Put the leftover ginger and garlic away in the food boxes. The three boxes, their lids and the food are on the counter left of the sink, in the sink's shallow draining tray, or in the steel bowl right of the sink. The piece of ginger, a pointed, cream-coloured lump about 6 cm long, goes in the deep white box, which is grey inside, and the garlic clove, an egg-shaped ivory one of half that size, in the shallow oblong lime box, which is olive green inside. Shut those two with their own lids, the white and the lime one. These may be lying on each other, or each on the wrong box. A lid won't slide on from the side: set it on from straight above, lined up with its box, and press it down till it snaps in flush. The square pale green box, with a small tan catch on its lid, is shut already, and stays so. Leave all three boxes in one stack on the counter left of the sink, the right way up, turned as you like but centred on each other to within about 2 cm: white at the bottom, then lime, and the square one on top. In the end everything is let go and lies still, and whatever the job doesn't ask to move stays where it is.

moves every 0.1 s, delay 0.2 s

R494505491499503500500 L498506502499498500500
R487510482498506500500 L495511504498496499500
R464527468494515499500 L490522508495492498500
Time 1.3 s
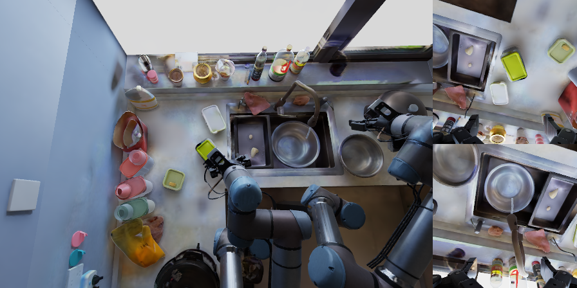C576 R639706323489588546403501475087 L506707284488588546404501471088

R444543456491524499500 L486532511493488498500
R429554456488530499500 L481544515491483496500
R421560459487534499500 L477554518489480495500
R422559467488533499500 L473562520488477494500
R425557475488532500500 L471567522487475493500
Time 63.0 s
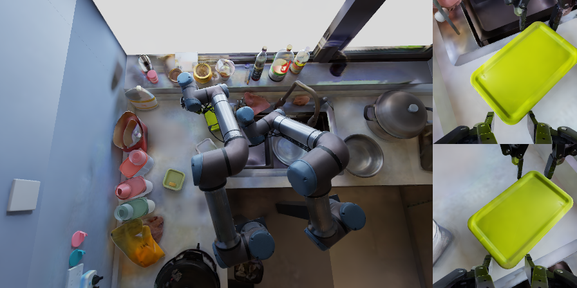C576 R508818355469594514541500591048 L479817382524596490459500409049

R499513505 L501520497
R498508505 L501515497
R502503503 L497509499
R506499501 L494505500
R506491501 L494494501
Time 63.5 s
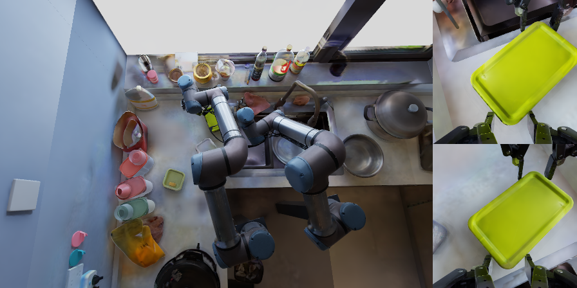C576 R508823356468594513538500592048 L479823382525596490462500408049

R505485500 L495484500
R501482500 L498480500
R498481501 L501479500
R495486502500500501476 L503481500500500500476
R494489503500500501476 L504485499501500500476
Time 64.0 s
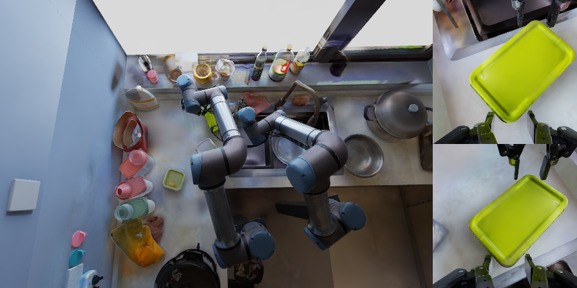C576 R510821356468594514538500592047 L478822382525596489462499408048

R494498503500500501476 L504497499500500500476
R495506502 L503506500
R496510501500500500483 L502510500501500500484
R498514500 L501512501
R498511500 L501511500
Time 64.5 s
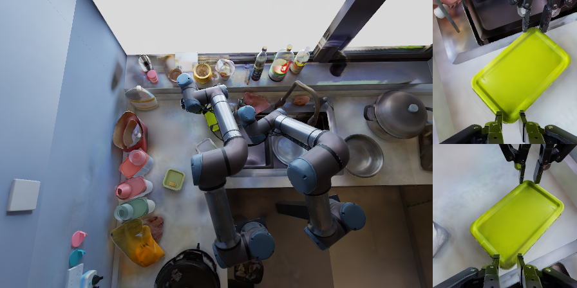C576 R509819357467594514539500592025 L479819382525596489462499408025

R499509500 L501509500
R499506499 L501507500
R499504500 L500504500
R499497499 L500498499
R499490499 L500491499
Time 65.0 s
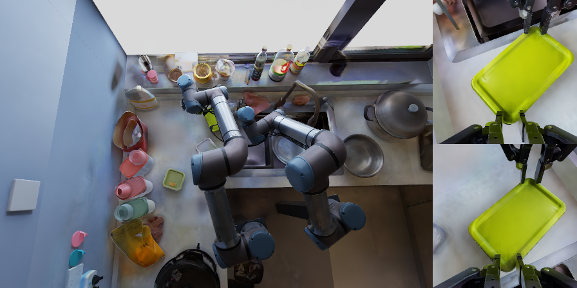C576 R508822357467594514538500592023 L479822382525596490462500408024

R500490499 L500491499
R500491499 L500491499
R499492500 L500492500
R499495500 L500493501
R499496500 L500495501
R499497500 L500497501
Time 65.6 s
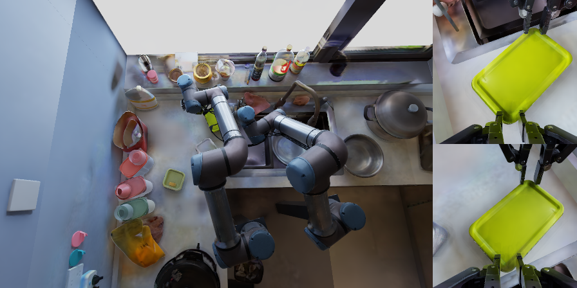C576 R508820357468594513539500592024 L479821381525596489462499408024

R499498500
hold
hold
hold
hold
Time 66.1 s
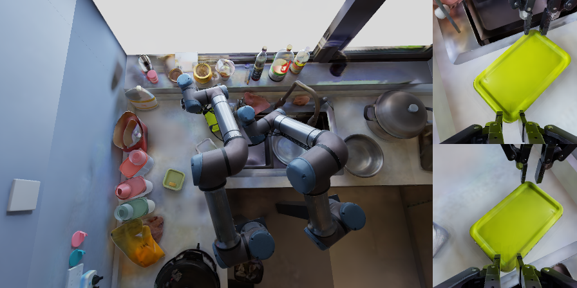C576 R508819357468594514539500592024 L479819382525596490462500408024

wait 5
R507497497500499499524 L496498501500500502524
R513494493499499499524 L492495502502500505524
R513494493499499499524 L492495502502499505524
R512496494499500499524 L494495502501499505524
R507498496499500499517 L497495501501499503516
R504499498 L499496500
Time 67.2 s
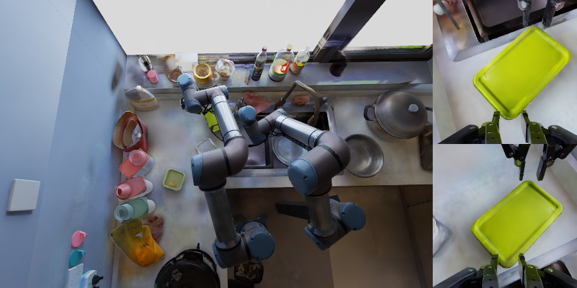C576 R510818356468594513538500593037 L478819382523597490462500408040

R503500499 L500497500
R502500499 L500497500
L500497500
L500498500
hold
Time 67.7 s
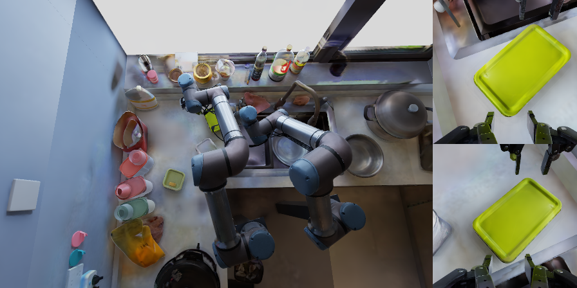C576 R511818355469594513538500593048 L477818382521597491463500407048

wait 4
R500508500 L500509500
R500516499 L500517500500501500500
R501522498 L500523500
R501527498 L501528500
R501526498 L501528499
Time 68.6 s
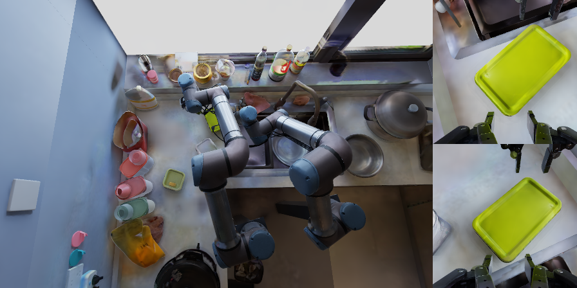C576 R511819355469594513538500593048 L477819382521597492463500407048

R501525498 L501527500
R497519500 L504521498
R493514502 L508515496
R491508503 L509510495
R490503504 L509506495
